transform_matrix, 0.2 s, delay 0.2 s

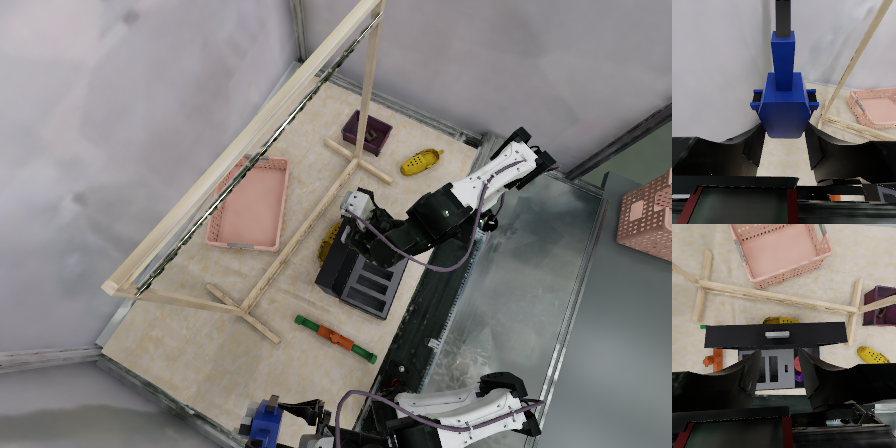R 261 -9 242, 75 4 -66, 5 -100 0, 61. L 220 408 298, 96 29 -5, 29 -96 0, 62. Camera 206 209 1007, 14 -27 -95, -89 -46 0
right matrix: 0.657 0.051 0.753 0.261 0.033 -0.999 0.039 -0.009 0.754 -0.001 -0.657 0.242; gripper: 0.061
left matrix: 0.045 0.291 0.956 0.220 0.016 -0.957 0.290 0.408 0.999 0.003 -0.047 0.298; gripper: 0.062

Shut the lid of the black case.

right matrix: 0.658 0.050 0.751 0.262 0.036 -0.999 0.034 -0.009 0.752 0.005 -0.659 0.239; gripper: 0.062
left matrix: 0.029 0.299 0.954 0.220 0.009 -0.954 0.298 0.409 1.000 0.000 -0.031 0.304; gripper: 0.022
